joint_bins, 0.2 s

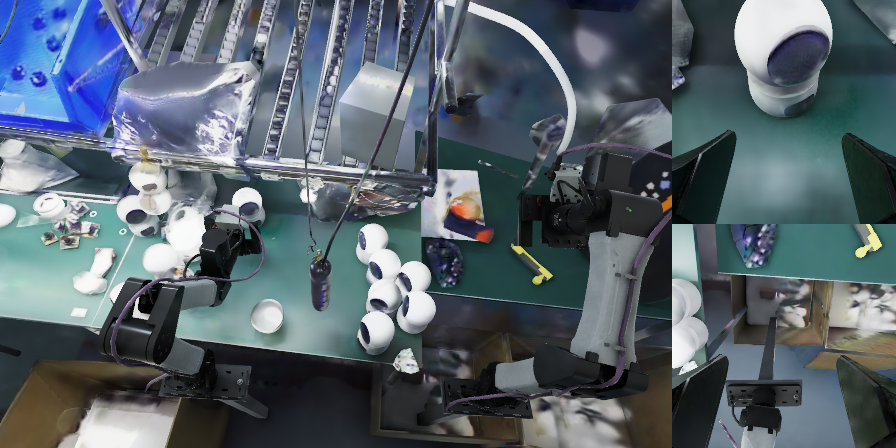R joints -11 84 110 -88 -4 -10, 268 -389 308, 48 -1 -88, 0 -100 2, 87. L joints -7 87 22 47 -4 -2, 386 309 80, 96 -4 -29, -4 -100 1, 87. Camera -134 26 983, 53 2 -85, 5 -100 1

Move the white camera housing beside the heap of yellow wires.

128 128 128 128 128 128 255 129 138 128 143 127 128 254
